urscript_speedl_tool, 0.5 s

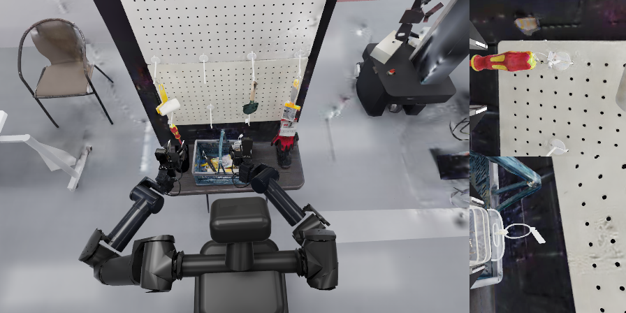R -3 1177 650, -15 51 85, 98 19 6, 61. L -283 1067 618, 11 17 98, 99 -6 -10, 58. Camera 1400, -2 89 46, 100 2 0

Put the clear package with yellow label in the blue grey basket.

speedl(in_tool([-0.156, -0.029, 0.112, 0.14, -0.67, 0.18]), a=5) # right
rq_move(206) # right
speedl(in_tool([0.023, -0.027, 0.001, -0.06, 0.15, 0.08]), a=5) # left
rq_move(112) # left
